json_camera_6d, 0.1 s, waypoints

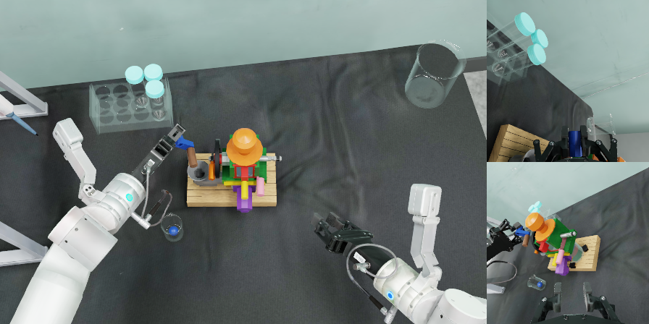R 134 96 970, -55 -48 68, 77 2 64, 29. L -118 -46 1042, 44 -62 65, 48 -45 -75, 15. Camera 1083, 0 -44 -90
{"right": {"position": [0.134, 0.096, 0.970], "rotation": [0.325, -0.875, -0.359, 0.767, 0.022, 0.641], "gripper": 0.029}, "left": {"position": [-0.118, -0.046, 1.042], "rotation": [-0.762, -0.640, -0.098, 0.476, -0.452, -0.754], "gripper": 0.015}}

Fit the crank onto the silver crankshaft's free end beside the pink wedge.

{"right": {"position": [0.097, 0.119, 0.969], "rotation": [0.536, -0.820, -0.202, 0.559, 0.166, 0.812], "gripper": 0.031}, "left": {"position": [-0.102, -0.015, 1.019], "rotation": [-0.817, -0.571, 0.078, 0.212, -0.423, -0.881], "gripper": 0.000}}
